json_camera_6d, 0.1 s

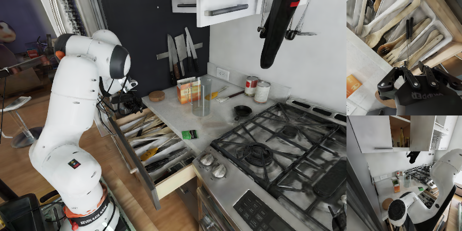R -234 -27 1151, 36 75 56, -91 13 40, 45. Camera 588, -10 -82 -57
{"arm": {"position": [-0.234, -0.027, 1.151], "rotation": [-0.227, 0.652, -0.723, -0.905, 0.133, 0.404], "gripper": 0.045}}

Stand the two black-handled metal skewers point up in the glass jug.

{"arm": {"position": [-0.227, -0.028, 1.163], "rotation": [-0.232, 0.663, -0.711, -0.897, 0.137, 0.420], "gripper": 0.045}}
